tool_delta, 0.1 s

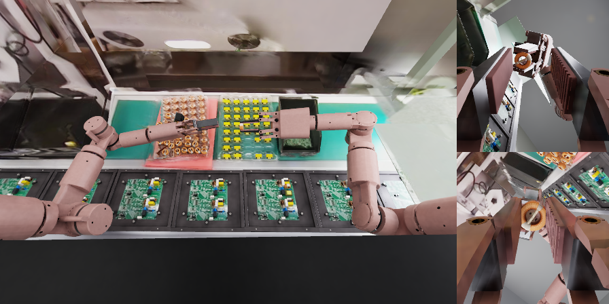R 52 470 422, -96 24 14, 6 67 -74, 18. L -47 458 424, 98 -13 13, -5 -85 -52, 32. Base. Head 0 56. Camera 711, 0 82 57, 100 0 0

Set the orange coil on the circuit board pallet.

R487498517513495517487 L498500508500500500499
